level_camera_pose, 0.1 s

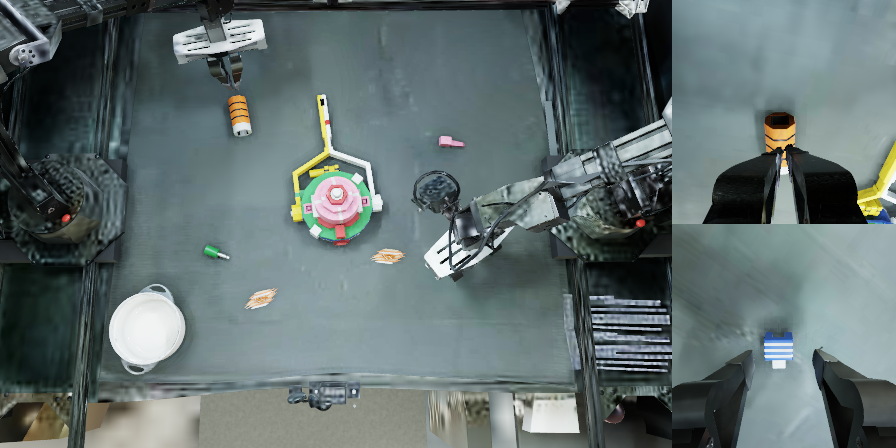R 217 950 166, 4 99 -10, -83 -2 -56, 47. L -184 918 484, 7 97 -23, 98 -2 20, 0. Camera 990, 0 97 24, 100 0 0
R554737291504599490417498444047 L454730371507597477598498520000

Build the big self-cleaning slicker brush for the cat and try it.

R557742292507599491417501444048
